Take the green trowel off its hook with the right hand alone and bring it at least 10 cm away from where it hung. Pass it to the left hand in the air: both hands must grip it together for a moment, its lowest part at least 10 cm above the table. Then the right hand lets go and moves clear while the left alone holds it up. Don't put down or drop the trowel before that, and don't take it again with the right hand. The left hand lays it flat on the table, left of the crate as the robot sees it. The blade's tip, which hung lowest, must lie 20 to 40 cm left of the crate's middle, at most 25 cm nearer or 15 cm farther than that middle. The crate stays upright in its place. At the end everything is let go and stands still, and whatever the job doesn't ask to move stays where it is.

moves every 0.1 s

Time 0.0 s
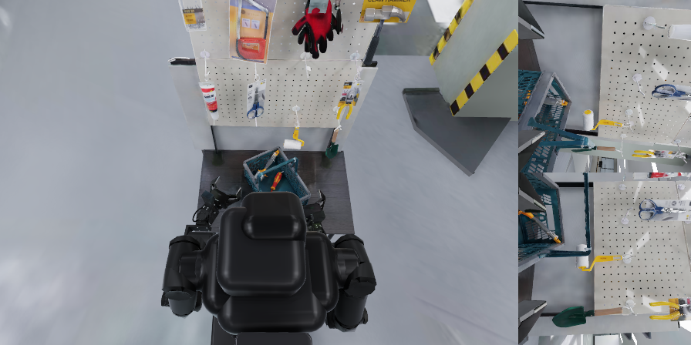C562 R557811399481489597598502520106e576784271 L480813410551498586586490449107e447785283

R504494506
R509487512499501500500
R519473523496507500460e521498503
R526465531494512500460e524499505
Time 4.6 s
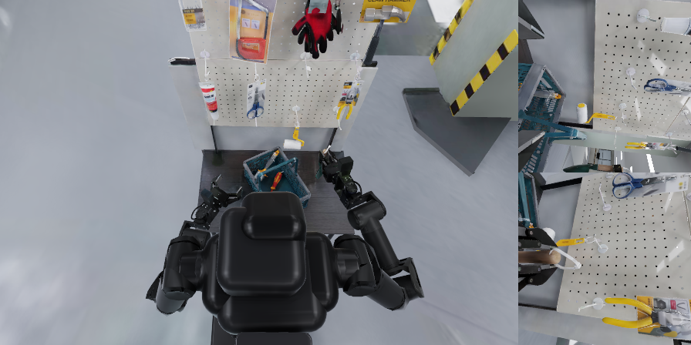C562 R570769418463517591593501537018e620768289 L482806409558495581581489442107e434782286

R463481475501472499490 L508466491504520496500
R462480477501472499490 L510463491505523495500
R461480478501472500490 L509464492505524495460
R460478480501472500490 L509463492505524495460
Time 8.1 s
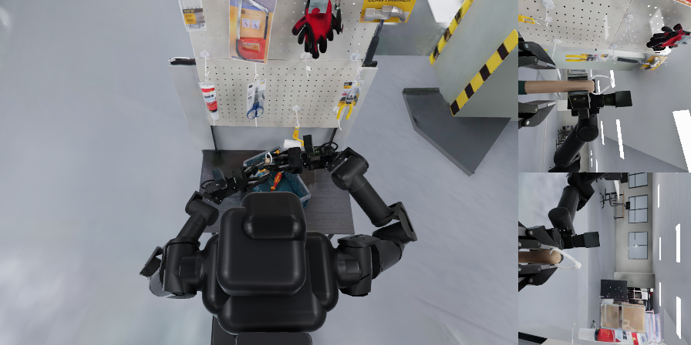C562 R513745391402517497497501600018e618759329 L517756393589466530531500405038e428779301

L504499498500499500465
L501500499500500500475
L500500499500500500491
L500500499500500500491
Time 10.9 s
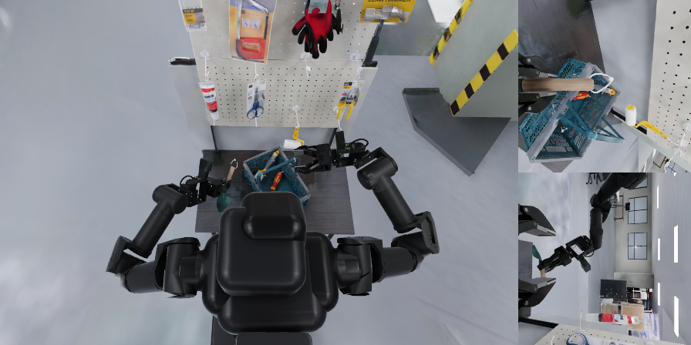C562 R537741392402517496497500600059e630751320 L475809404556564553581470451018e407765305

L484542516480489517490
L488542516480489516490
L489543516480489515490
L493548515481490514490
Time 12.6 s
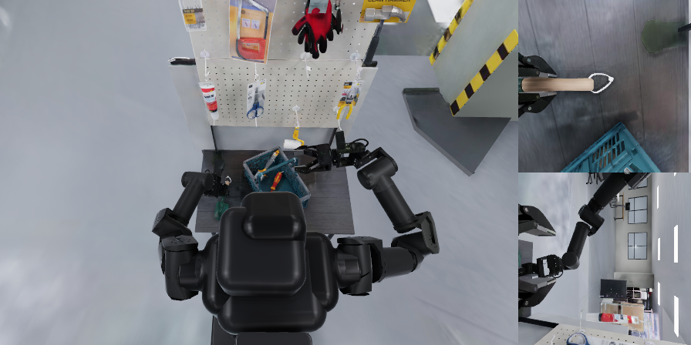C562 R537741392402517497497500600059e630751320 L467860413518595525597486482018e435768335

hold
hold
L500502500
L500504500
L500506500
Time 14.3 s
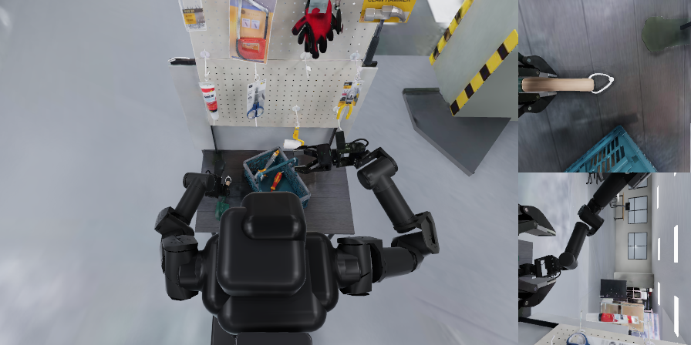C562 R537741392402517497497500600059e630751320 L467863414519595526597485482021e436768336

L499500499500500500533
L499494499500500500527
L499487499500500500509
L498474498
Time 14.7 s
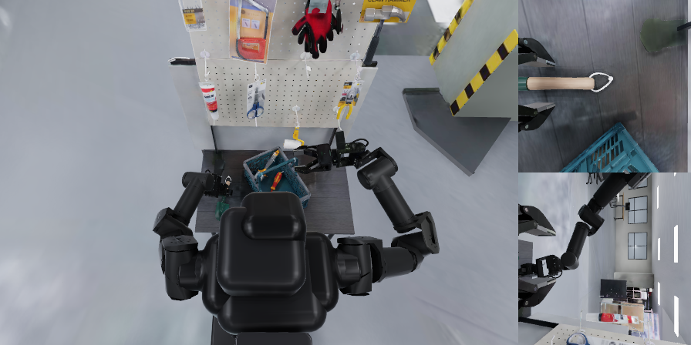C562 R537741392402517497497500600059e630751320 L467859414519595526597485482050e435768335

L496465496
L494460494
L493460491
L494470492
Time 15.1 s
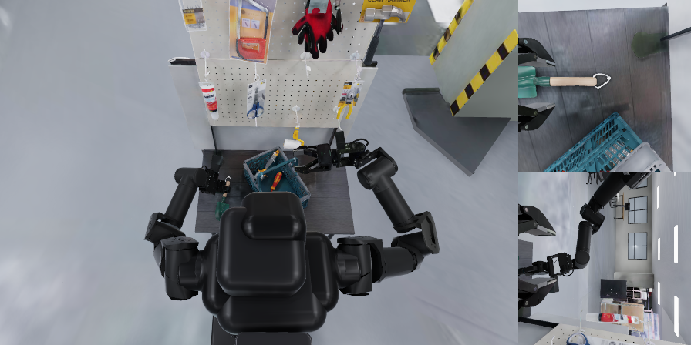C562 R537741392402517497497500600059e630751320 L465844411519595526597486482050e429769331

L495479493
L497489496e491497498
L498496499e493496501
L497500501
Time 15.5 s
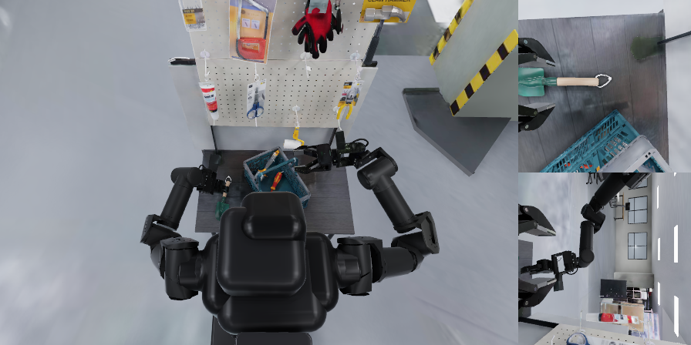C562 R537741392402517497497500600059e630751320 L464841409519595526597485482050e426769329

hold
hold
hold
hold
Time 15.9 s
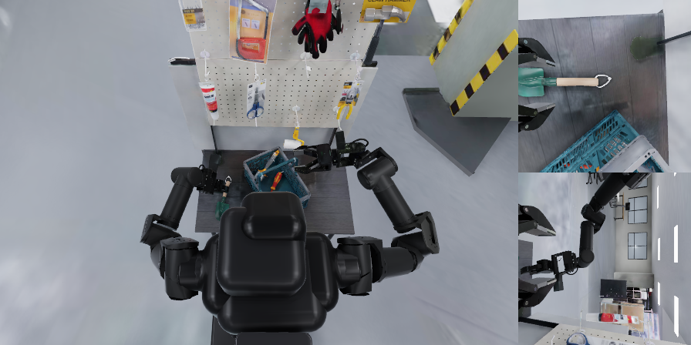C562 R537741392402517497497500600059e630751320 L464840409519595526597485482050e426768329

hold
hold
hold
hold
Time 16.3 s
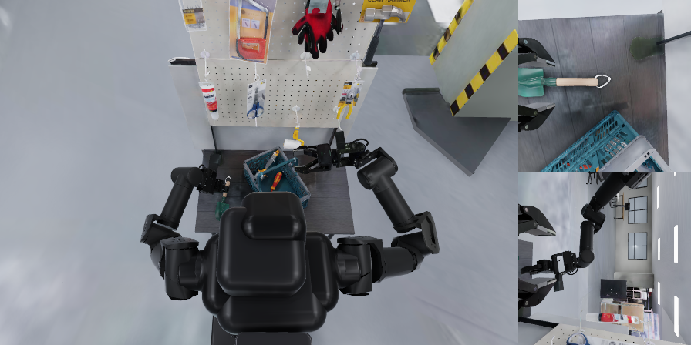C562 R537741392402517497497500600059e630751320 L464840409519595526597485482050e426768329

hold
hold
hold
hold
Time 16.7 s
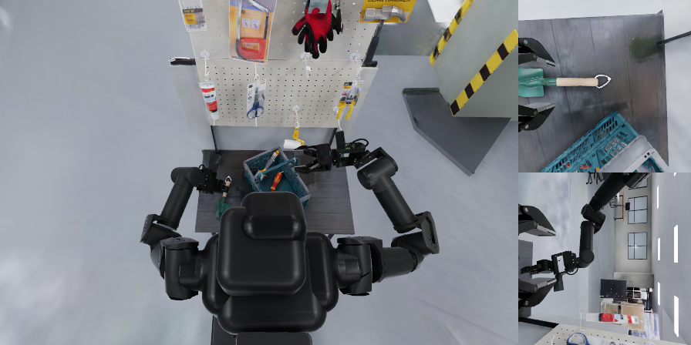C562 R537741392402517497497500600059e630751320 L464840409519595526597485482050e426768329

done
